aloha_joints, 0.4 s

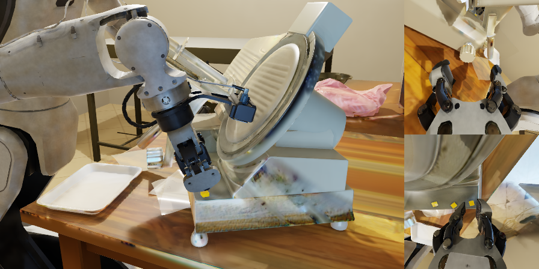R joints -43 -54 57 -82 -44 -1 80, 537 -266 107, 35 15 -93, 38 -92 0, 24. L joints 82 -38 -58 -84 23 -55 -6, 352 189 100, 33 -93 -18, -74 -37 56, 84. Camera 707 -825 387, -28 90 -32, 96 29 -1
[1.424, -0.668, -1.009, -1.463, 0.397, -0.963, -0.107, 0.70, -0.742, -0.944, 1.000, -1.431, -0.763, -0.014, 1.396, 0.20]

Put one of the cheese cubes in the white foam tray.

[1.424, -0.668, -1.009, -1.463, 0.397, -0.963, -0.107, 0.70, -0.728, -0.927, 0.943, -1.410, -0.739, 0.003, 1.351, 0.20]
